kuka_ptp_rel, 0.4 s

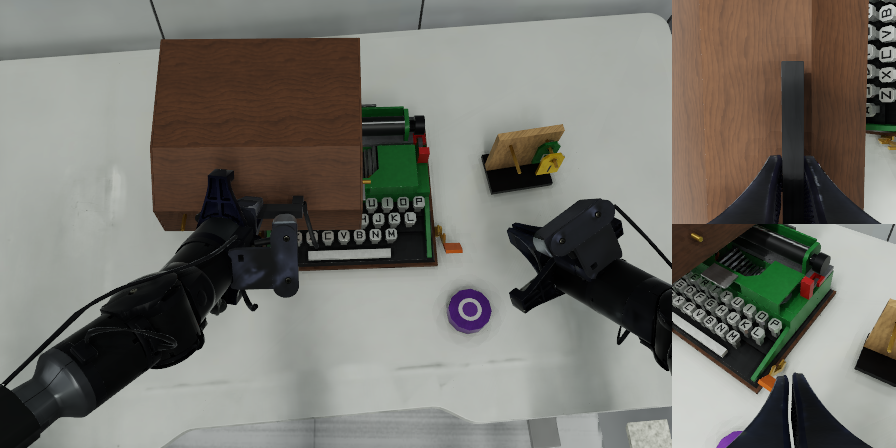R joints -10 69 -29 75 37 -103, 298 -242 178, 66 45 -59, 56 -83 -1, 0. L joints -44 87 -56 48 23 16, 334 54 209, 70 -30 -65, -68 4 -74, 9. Camera 23 -17 946, 37 -2 -93, -7 -100 0

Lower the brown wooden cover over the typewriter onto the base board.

R: PTP_REL {A1 -1.98, A2 -1.48, A3 0.75, A4 -0.81, A5 2.40, A6 -0.87}
L: PTP_REL {A1 -6.29, A2 6.16, A3 -6.59, A4 2.49, A5 5.46, A6 -5.25}
L: GRIP(0.0)
